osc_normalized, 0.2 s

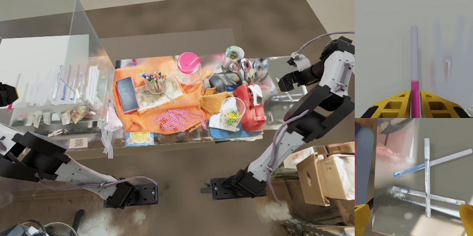R 392 -486 119, 23 8 -97, 26 -97 -2, 94. L 321 533 291, 59 -4 -81, 1 -100 5, 8. Camera -9 23 798, 38 -2 -93, -7 -100 -1

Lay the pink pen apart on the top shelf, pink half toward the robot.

[0.007, 0.005, -0.026, 0.002, 0.009, 0.005, -1.00, 0.002, 0.004, -0.002, -0.001, -0.006, -0.015, 1.00]
